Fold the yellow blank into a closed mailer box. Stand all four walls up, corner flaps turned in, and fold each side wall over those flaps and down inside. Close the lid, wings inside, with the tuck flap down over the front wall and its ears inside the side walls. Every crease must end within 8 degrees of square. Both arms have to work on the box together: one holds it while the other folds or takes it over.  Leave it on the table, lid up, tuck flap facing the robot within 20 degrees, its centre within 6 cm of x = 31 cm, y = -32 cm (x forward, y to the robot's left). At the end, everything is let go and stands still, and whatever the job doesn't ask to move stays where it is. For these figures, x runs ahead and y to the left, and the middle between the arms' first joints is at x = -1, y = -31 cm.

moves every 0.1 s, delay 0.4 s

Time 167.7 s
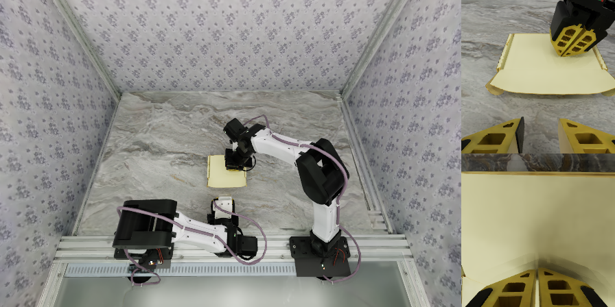C560 R500701349467594498594533501000 L492694317497533595600501503024

R501513500 L507500527488500499493
R501512500 L509500531485502497500
R501512500 L512504531482504498500
R501512500 L511505524484505498500
R501512500 L509509516488504497500
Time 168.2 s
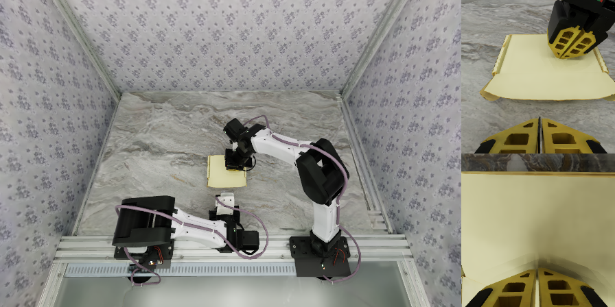C560 R500702349467594498594533501000 L493694322495536593600503504000

R501512500 L513512505491506495500
R501512500 L512516503492505494500
R501512500 L509521503493503494500
R501512500 L504525504494502495500
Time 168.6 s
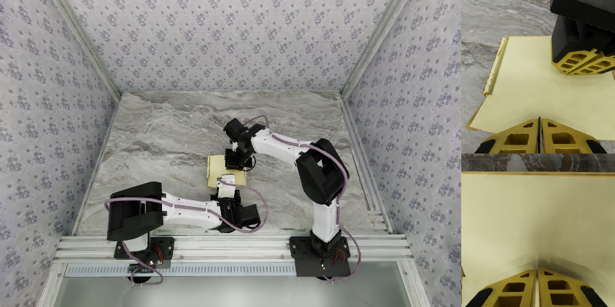C560 R500702349467594498594533501000 L493695331492547588600506506000

R500512500 L501527505495502497500
R500512500 L501525504496502497500
R501512500 L503517504497502496500
R501512500 L503516504497501496500
